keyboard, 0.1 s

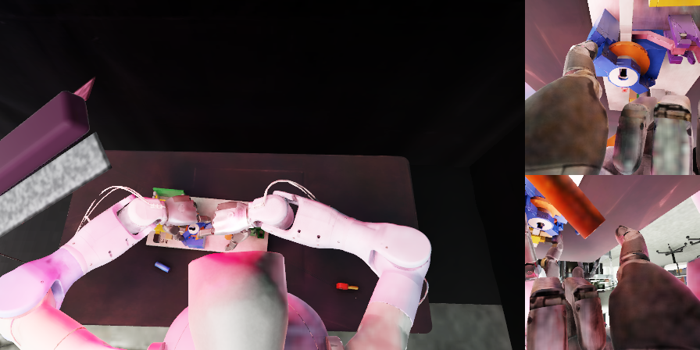R -137 1046 263, -40 91 -12, 87 34 -35, 67, tips -60 -50 201, -58 -130 203, -28 -74 101, -8 -76 93, 11 -84 84. L -230 1124 321, 0 100 0, 79 0 61, 78, tips -59 51 197, -59 144 197, -28 79 96, -7 80 91, 12 87 82. Camera 1201, 0 91 41, 100 0 0

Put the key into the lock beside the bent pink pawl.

R> z3 L> w1 z2
